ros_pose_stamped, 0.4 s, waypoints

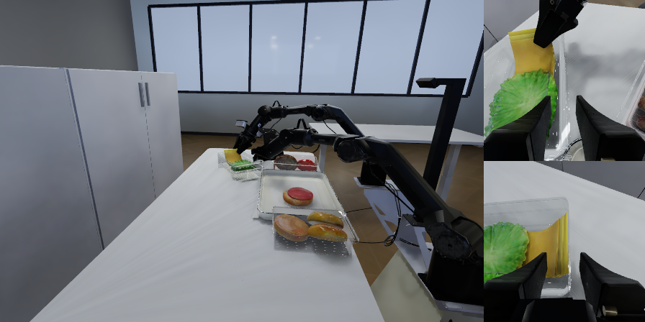R 585 -290 77, 51 49 -71, 60 -79 -12, 39. L 474 -200 73, 57 -57 -59, -78 -60 -17, 29. Camera 360 802 398, 17 -93 -32, -98 -19 1
right_pose: {position: {x: 0.5854, y: -0.2904, z: 0.0769}, orientation: {x: -0.883, y: -0.272, z: -0.343, w: 0.171}}
right_gripper: {position: 0.0390}
left_pose: {position: {x: 0.4742, y: -0.2002, z: 0.0731}, orientation: {x: 0.784, y: -0.426, z: 0.433, w: 0.128}}
left_gripper: {position: 0.0290}

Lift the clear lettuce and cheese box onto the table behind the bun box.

right_pose: {position: {x: 0.5860, y: -0.2882, z: 0.0756}, orientation: {x: -0.882, y: -0.270, z: -0.347, w: 0.167}}
right_gripper: {position: 0.0385}
left_pose: {position: {x: 0.4747, y: -0.2003, z: 0.0736}, orientation: {x: 0.783, y: -0.426, z: 0.435, w: 0.128}}
left_gripper: {position: 0.0280}
